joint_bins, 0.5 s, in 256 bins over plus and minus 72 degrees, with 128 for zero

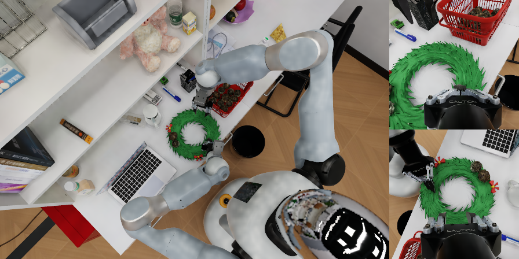R joints -119 -65 51 94 56 5 -46, 454 -173 160, -9 19 -98, 92 40 -1, 46. L joints -2 -72 83 -113 -95 21 -59, 360 -136 39, 47 -40 -79, -78 -61 -15, 0. Camera 223 118 1227, 18 -20 -96, -73 -68 0

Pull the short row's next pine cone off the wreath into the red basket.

111 103 145 112 131 130 127 115 128 128 128 128 128 128 128 0
